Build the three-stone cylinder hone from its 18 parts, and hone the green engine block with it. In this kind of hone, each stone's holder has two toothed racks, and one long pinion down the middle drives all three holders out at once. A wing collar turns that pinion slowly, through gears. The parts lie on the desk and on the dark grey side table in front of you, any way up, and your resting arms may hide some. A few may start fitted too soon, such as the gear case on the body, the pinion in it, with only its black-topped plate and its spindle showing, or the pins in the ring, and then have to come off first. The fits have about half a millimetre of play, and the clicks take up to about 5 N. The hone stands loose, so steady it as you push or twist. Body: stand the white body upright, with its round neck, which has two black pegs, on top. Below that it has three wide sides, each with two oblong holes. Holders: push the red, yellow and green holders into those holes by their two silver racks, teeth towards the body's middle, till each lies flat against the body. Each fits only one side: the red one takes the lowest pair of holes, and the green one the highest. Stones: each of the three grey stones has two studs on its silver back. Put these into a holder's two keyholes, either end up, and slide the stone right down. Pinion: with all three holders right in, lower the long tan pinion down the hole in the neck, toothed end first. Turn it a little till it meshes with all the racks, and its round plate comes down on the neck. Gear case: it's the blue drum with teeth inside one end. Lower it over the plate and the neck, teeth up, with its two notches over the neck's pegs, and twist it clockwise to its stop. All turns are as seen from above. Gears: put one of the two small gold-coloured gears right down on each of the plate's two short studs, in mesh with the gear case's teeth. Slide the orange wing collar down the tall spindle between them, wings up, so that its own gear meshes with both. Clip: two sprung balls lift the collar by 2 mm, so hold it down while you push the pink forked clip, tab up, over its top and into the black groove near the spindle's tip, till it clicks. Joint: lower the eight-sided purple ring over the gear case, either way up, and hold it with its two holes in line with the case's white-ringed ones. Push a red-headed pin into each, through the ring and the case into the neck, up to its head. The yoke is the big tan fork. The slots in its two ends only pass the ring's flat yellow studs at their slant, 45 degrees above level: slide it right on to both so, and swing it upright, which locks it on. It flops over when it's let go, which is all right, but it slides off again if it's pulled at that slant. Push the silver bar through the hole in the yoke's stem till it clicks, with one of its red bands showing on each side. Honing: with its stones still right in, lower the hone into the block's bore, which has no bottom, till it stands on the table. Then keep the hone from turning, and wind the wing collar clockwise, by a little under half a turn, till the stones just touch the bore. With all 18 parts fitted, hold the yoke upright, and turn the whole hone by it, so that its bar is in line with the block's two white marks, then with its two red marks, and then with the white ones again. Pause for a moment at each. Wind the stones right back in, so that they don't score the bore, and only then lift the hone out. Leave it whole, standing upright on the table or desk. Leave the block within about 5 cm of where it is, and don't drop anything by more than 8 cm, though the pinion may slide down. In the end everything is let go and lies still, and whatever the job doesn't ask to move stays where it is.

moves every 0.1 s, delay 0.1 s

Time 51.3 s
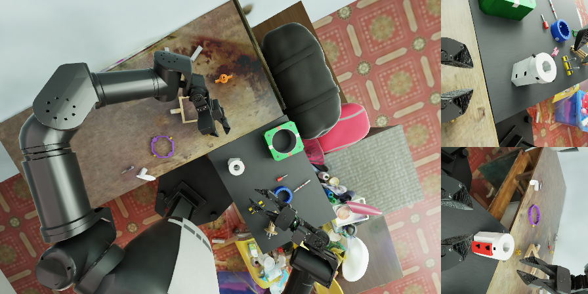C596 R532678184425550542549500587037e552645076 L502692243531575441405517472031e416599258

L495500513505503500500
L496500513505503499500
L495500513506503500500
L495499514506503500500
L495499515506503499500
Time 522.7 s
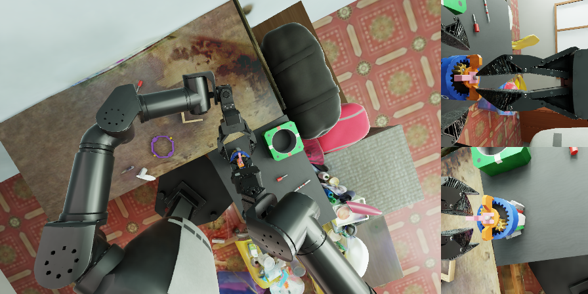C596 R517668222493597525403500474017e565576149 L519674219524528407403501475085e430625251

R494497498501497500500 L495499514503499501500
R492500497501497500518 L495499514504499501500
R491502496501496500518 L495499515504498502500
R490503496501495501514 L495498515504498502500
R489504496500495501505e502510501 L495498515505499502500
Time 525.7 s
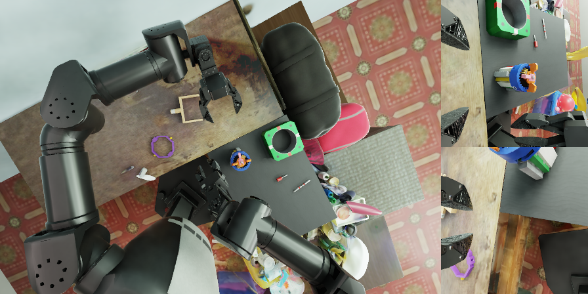C596 R483680216470589534421497438034e565594153 L505671257526567430406499465085e419606257

R485507495502497502500 L496499508503499501500
R486505496502497502500 L496499508
R486505497502497502500 L498500504
R485505497502497503500
R485507496502498503500
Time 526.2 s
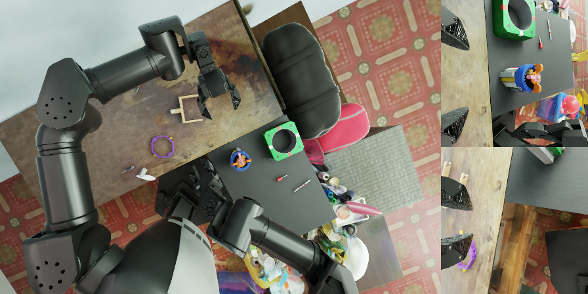C596 R476683215465586536424497434034e564600154 L504671260526569433407499464085e418604258

R486507496502498502500
R486507496503498502500
R485507497503498502500
R485508495502497502500
R487506496502497502500
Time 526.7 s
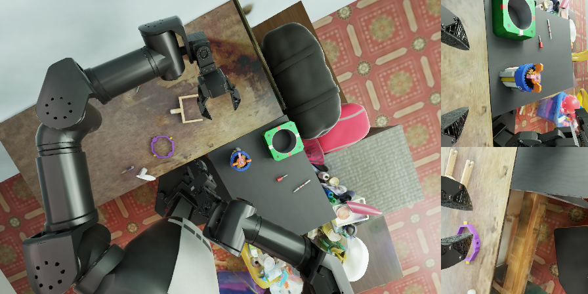C596 R469685215461583540427498432034e563605154 L504671260526569433407499464085e418604258

R487507497502498503500
R486508497502499503500
R486508496502499502500
R487507497502498502500e496518498
R488507497502498502500e497518497
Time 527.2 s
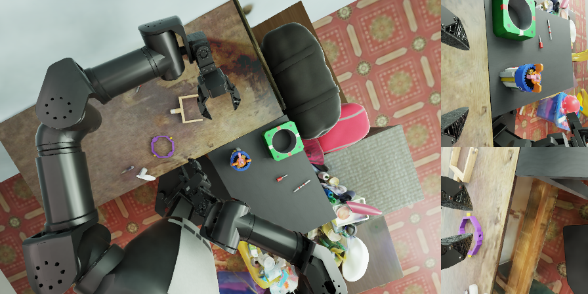C596 R463688215456579543429499430034e562611154 L504671260526569433407499464085e418604258

R488506498502500503500
R490505498502500502500
R491506496501499501500
R492504498501499501500
R493504498501499501500
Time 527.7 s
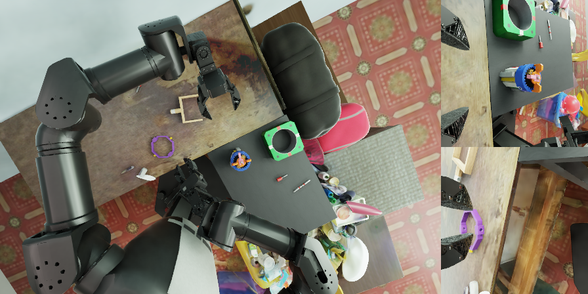C596 R458690215453576545430499429034e560617153 L504671260526569433407499464085e418604258

R494504498501499501500
R495505498e498511496 Le501495501
R495505498501500501500e498512496 Le501495501
R495503500
R497503499501500501500
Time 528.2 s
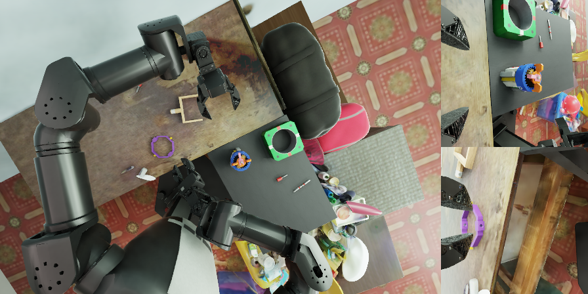C596 R455692215451574547430499428034e559621153 L503671260526569433407499464085e419603258

R497503499
R497504498
R497503498500499501500
R497503499e499509496
R499504499501500500500e498510496
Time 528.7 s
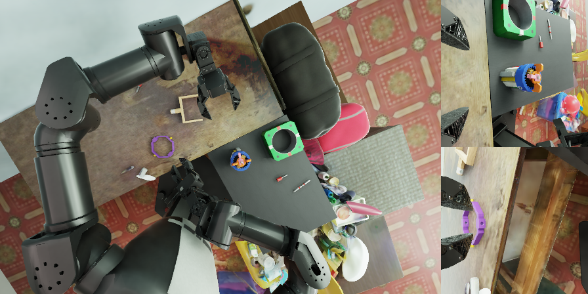C596 R453693215450573547431499428034e559622152 L503671260526569433407499464085e419603258

R498502500
R498502500
R498502499
R498503499
R499503500501500501500
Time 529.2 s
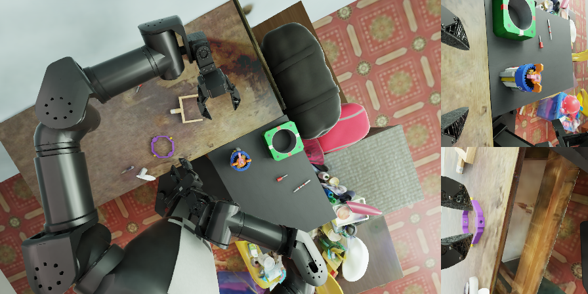C596 R452693215450572548431500428034e558625151 L504671260526569433407499464085e419603258

R498503500e499509495
R499504498e498509496
R497502499
R498502500
hold
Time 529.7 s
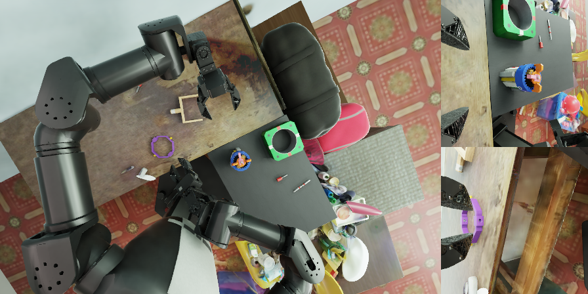C596 R451694215449571548431500428034e557627150 L504671260526569433407499464085e419603258

hold
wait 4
R502498500500501501500e502502496
R506493502500501504500e507504489
R512485504501502507500e514505478
R520479505501503509500e518506468
